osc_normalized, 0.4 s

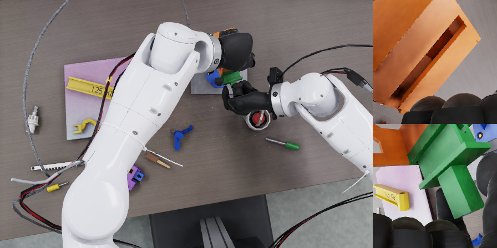R 506 -97 142, 43 8 -90, 14 -99 -2, 28, tips 9 -122 196, 13 -164 191, -3 -123 118, 10 -123 107, 23 -120 99. L 573 -91 250, 15 2 -99, 16 -99 0, 52, tips -35 109 200, -30 173 200, -27 122 116, -12 121 111, 6 120 104. Camera 347 50 1167, 8 -1 -100, -16 -99 0

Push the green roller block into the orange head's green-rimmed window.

[-0.154, -0.009, 0.108, 0.000, -0.005, -0.001, 0.36, 0.000, 0.000, 0.000, 0.000, 0.000, 0.000, 0.000, 0.000, 0.000, 0.000, 0.000, 0.000, 0.000, 0.000, 0.000, 0.000, 0.000, 0.000, 0.000, 0.000, 0.000, 0.78, 0.000, 0.000, 0.000, 0.000, 0.000, 0.000, 0.000, 0.000, 0.000, 0.000, 0.000, 0.000, 0.000, 0.000, 0.000]
